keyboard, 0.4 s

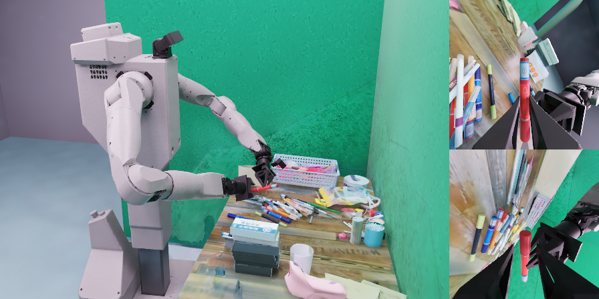R 125 773 1610, 64 39 66, -9 -82 56, 40. L 174 754 1604, -3 39 -92, -59 -75 -30, 16. Base. Head 0 60. Camera 898, 0 34 94, 100 0 0

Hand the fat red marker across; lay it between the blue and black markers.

R> d9 f5 w10 x13 L> x7
